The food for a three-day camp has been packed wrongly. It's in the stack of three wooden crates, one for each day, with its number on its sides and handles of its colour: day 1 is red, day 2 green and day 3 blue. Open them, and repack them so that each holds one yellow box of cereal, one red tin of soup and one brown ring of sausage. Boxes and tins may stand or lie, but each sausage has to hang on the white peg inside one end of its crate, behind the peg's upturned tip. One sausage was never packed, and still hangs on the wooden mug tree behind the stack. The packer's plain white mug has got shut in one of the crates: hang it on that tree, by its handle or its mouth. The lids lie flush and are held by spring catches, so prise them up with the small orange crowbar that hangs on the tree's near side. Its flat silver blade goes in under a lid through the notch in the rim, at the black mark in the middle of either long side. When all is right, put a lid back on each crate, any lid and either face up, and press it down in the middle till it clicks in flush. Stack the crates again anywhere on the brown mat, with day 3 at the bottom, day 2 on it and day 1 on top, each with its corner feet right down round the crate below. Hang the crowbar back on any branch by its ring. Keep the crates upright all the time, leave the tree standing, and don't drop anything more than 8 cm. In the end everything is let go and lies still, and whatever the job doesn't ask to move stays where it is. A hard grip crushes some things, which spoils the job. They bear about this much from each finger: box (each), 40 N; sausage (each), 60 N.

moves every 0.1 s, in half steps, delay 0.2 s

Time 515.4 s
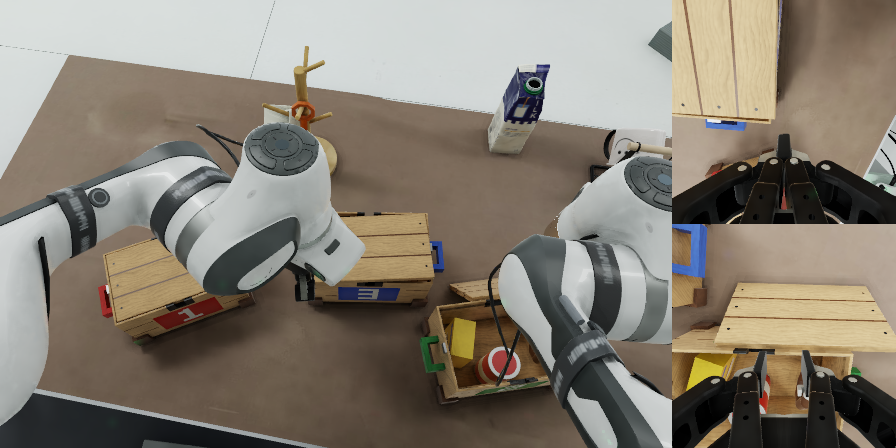C562 R570683313497600504600502507034e564584196 L483678315501600499505499400000e395583238

R579492509483614569500 L606552500505510505500
R577488509493614571500 L560566507505504505500
R579488509501614569500 L531568512507500503500
R574496506507612566500 L515544513509498502500
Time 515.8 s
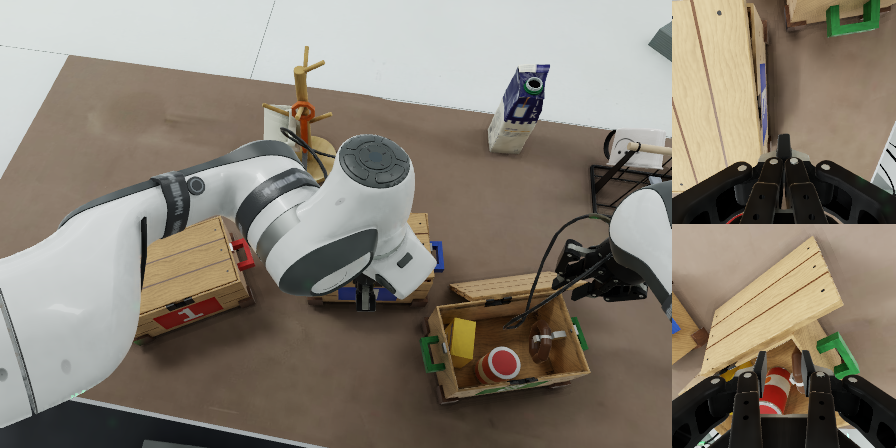C562 R586684313470595499581526448034e573582204 L503683312501600497497497400000e405586250

R572502504508610562500 L506520511509498502500
R535520513508582543500 L502502508511498502500
R502534522507552525500 L502494508510498500500
R482524522506528509500 L502494508510498500500
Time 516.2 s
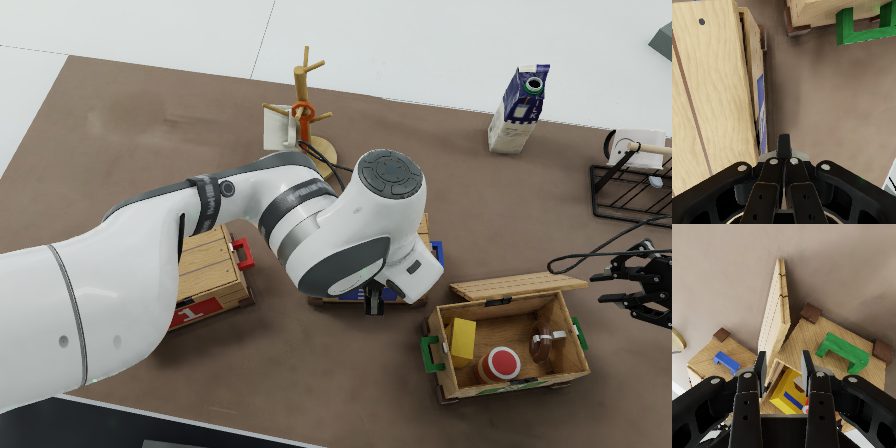C562 R599684313446581524529545415034e578582204 L506691313500600495497495400000e408589255

R478510521505514503500 L502494508510498500500
R483498520507508503500 L501496504510498500500
R487492519509506502500 L500496500506500501500
R491492518509506502500 L496498499
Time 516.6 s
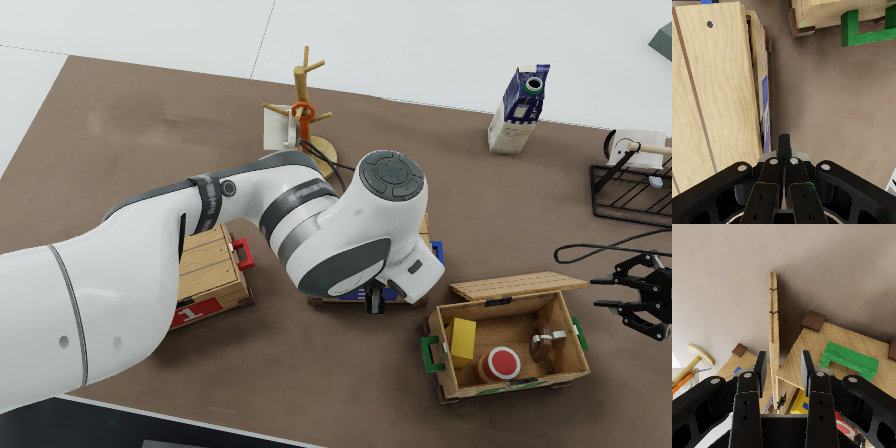C562 R599689314445577531513545412034e578582204 L506690314500600498497498400000e409589255

R491492518508504500500 L493498497
R492494512506502501500 L494498499
R493496507 L494500499
R498496500 L494500499
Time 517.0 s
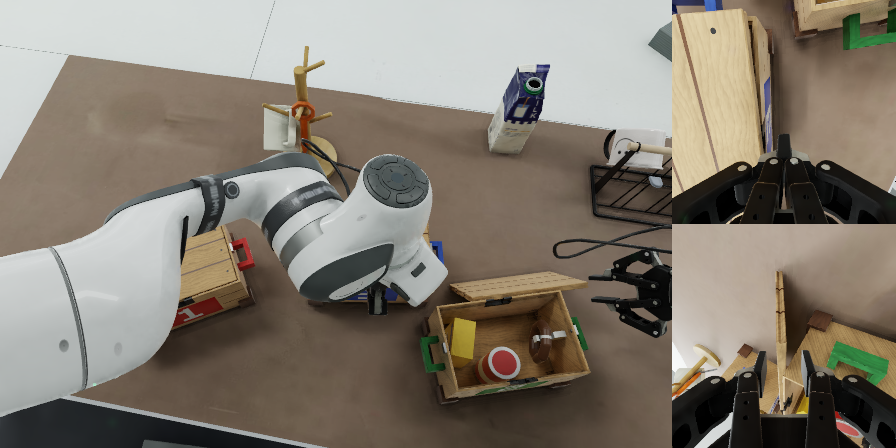C562 R599688315445576534511547412034e578582204 L507690314500600500497500400000e409589255

R502498498 L493502497
R504498497 L494502499
R504498497 L496502499
hold
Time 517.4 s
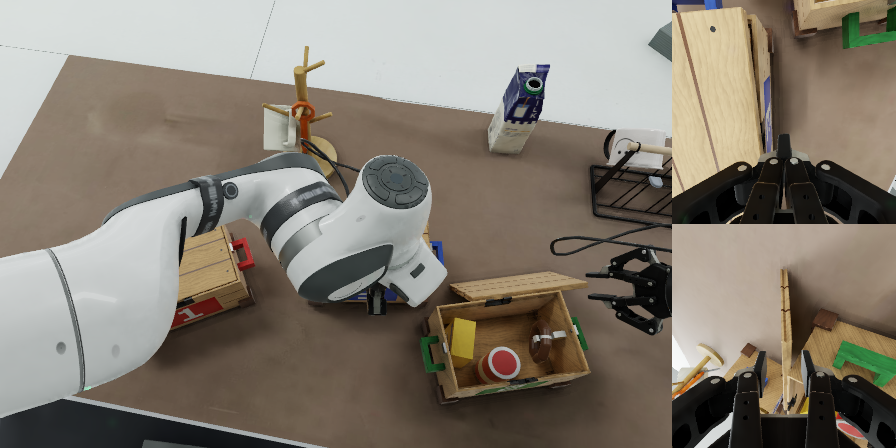C562 R598688316445576535510548413034e578582204 L507690313500600500497500400000e408588254

hold
hold
hold
hold
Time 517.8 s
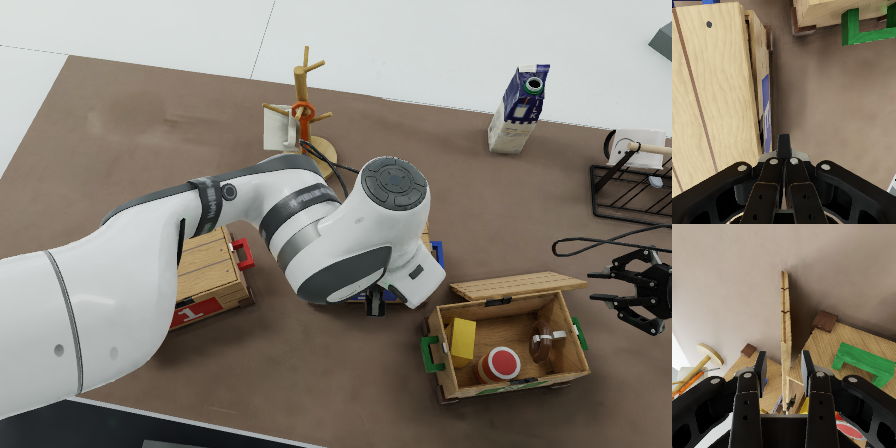C562 R598688316445576535511548413034e578582204 L506690313499600500497500400000e408588254

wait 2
L502502508
L501502514
L500502518
L502502522
L504502522
L506502521
L508502521
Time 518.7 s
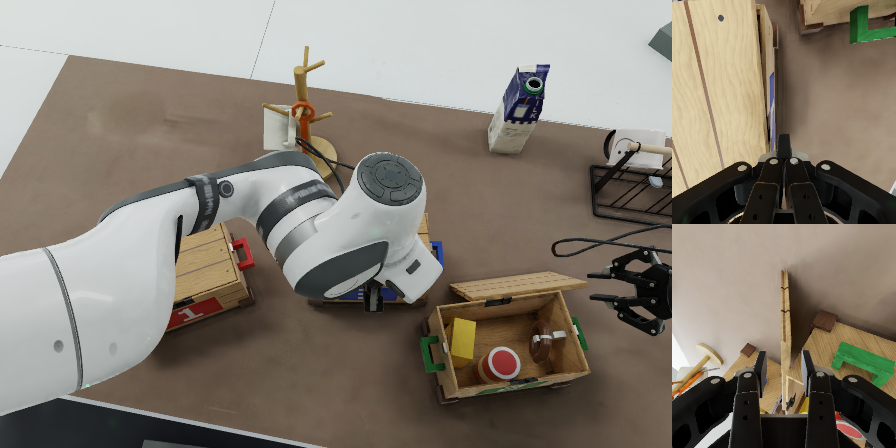C562 R598688316445576535511548413034e578582204 L505690315500600500498500400000e408588254

L509502523
L509502525
L509502525
L509502525
L509502525
L510502518
L510502510
L509504504
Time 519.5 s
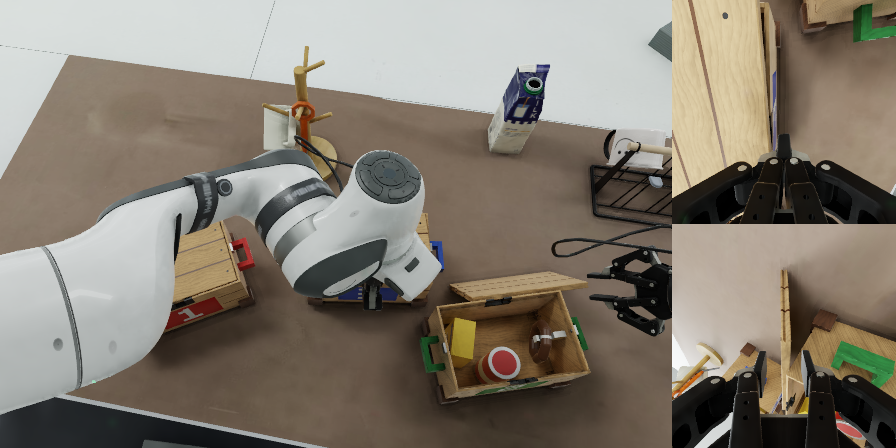C562 R598688316445576535511548413034e578582204 L505690316500600500498500400000e408588254

L509504502
L509504502
L509504502
L509504502
L509504502
L509504502
L509504502
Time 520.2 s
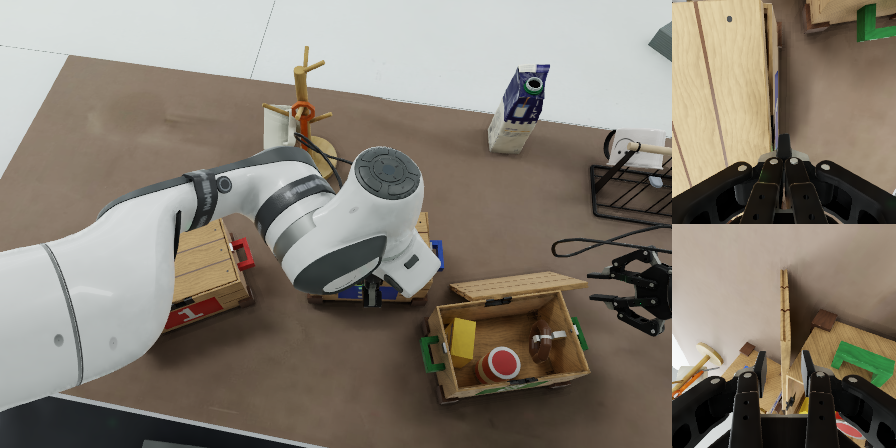C562 R598688316445576535511548413034e578582204 L505690317500600501498501400000e408588255

L509504502
L506504501
L504504499
L504504499
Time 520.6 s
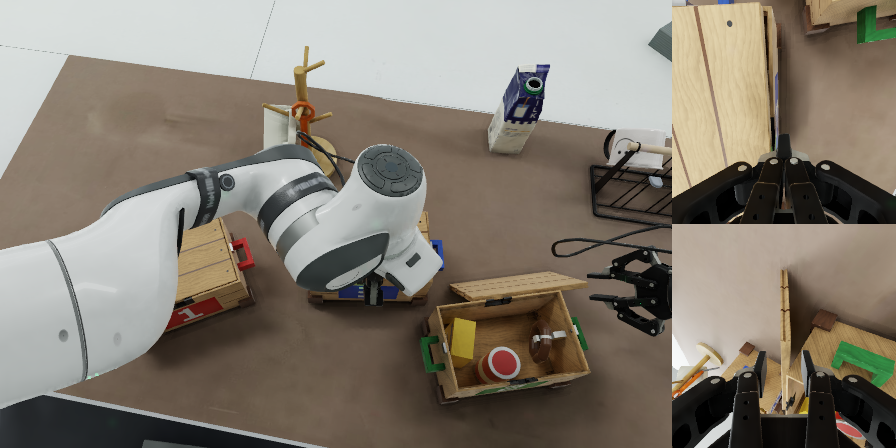C562 R598688316445576535511548413034e578582204 L506690317500600500497500400000e409589255

hold
hold
hold
hold
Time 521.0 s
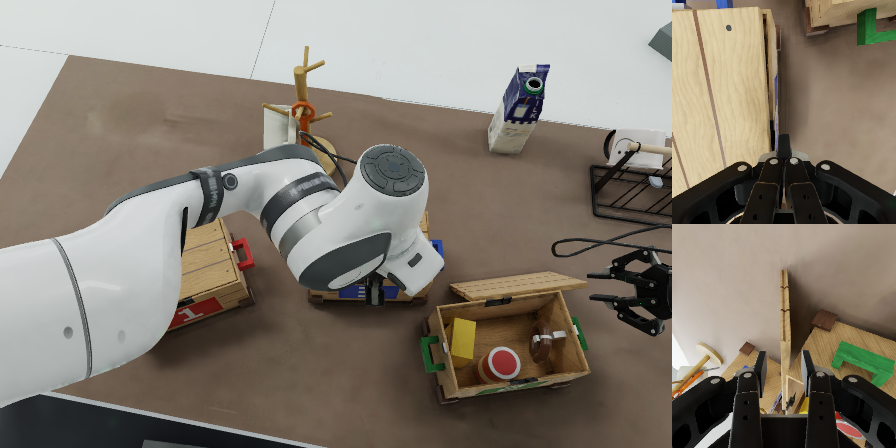C562 R598688316445576535511548413034e578582204 L506690317500600500497500400000e409589256

hold
L499498496
L498498492
L498498492
L498498490
L499498494
L500498498
L498498502
L500498508
L498498513
L501498514
L501498514
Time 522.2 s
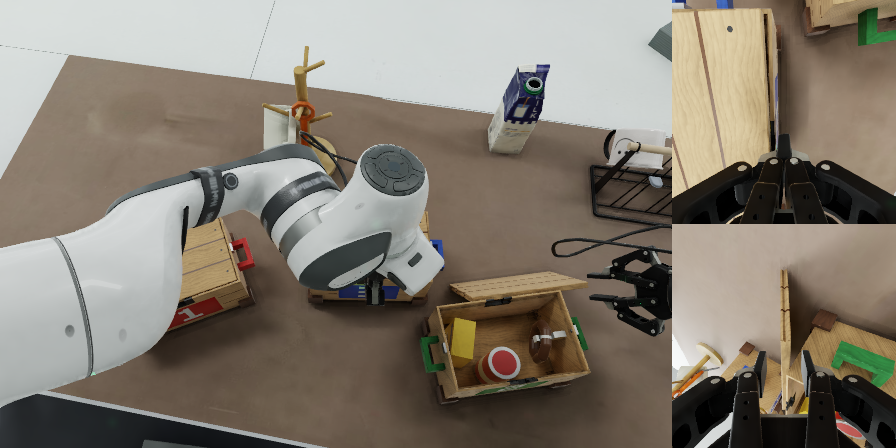C562 R598688316445576535511548413034e578582204 L506690318500600500497500400000e409589256

L501496514
L502496508
L499496506
L499496506
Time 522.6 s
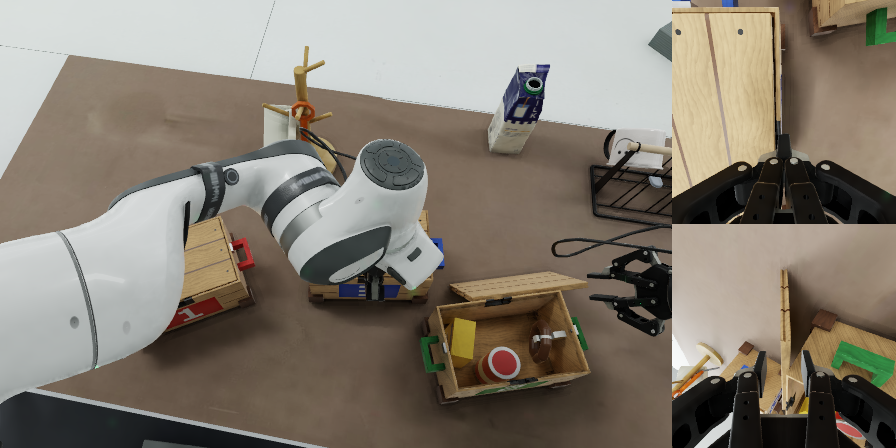C562 R598688316445576535511548413034e578582204 L506691319500600500497500400000e410590257

L499496506
L500496500
L498496492
L498498492
L498498490
L498498490
L498498490
L498498490
L498498490
L498498490
L498498490
L498498492
L497498493
L497498493
L495498495
L495498495
L495498495
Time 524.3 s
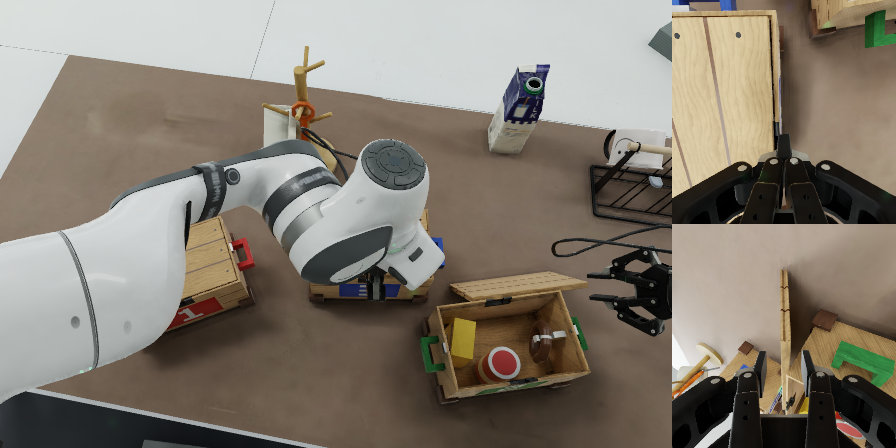C562 R598688316445576535511548413034e578582204 L507690319500600500496500400000e410590257

L493498497
L493498497
L493498497
L493498497
L496498499
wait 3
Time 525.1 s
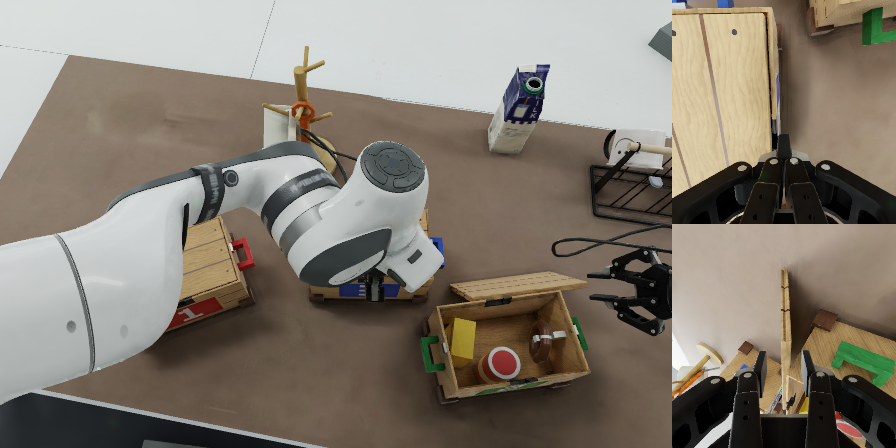C562 R598688316445576535511548413034e578582204 L506690319500600500496500400000e409589257

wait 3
R491512504 L505498495
R482524510 L507496495
R472536516 L507486503
R465548521 L506476511
R466554523 L506472540
R466556523 L508470564
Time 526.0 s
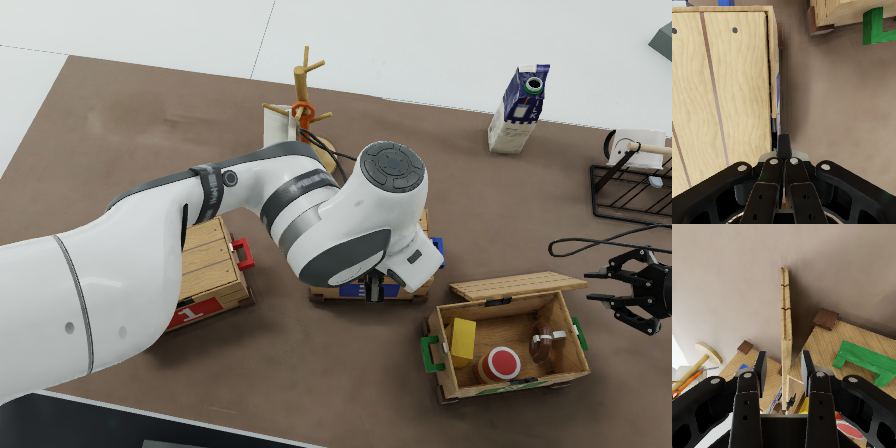C562 R597689317445576535511548413034e578582204 L506690319499600500497500400000e409589257

R475544517 L508480584
R484532511 L513492595
R491524508 L518506592
R493518507 L521516586
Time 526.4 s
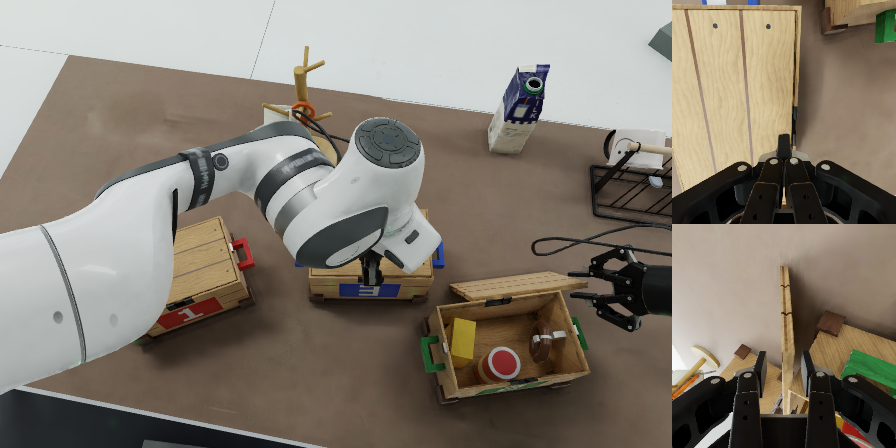C562 R593694319444576534511547413034e580582207 L505685325500600501499501400000e409590258

R493516507 L521522565
R493516507 L518522549
R493516503 L515520536
R494514501 L514518528
